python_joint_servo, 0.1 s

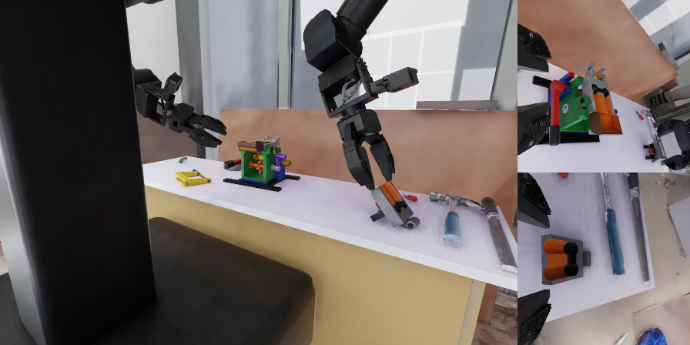R joints -81 -31 145 -101 96 -59 22, 205 -371 66, -8 -45 -89, -98 18 0, 79. L joints -36 62 -107 -96 6 -20 26, 264 122 131, 53 -72 -45, -83 -32 -46, 41. Camera -368 -459 231, 80 55 -25, 57 -82 0
right.servo_j([-1.406, -0.538, 2.529, -1.763, 1.682, -1.031, 0.376])
right.gripper.move(0.079)
left.servo_j([-0.630, 1.090, -1.866, -1.676, 0.112, -0.349, 0.450])
left.gripper.move(0.041)

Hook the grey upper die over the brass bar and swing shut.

right.servo_j([-1.388, -0.533, 2.536, -1.742, 1.699, -1.016, 0.364])
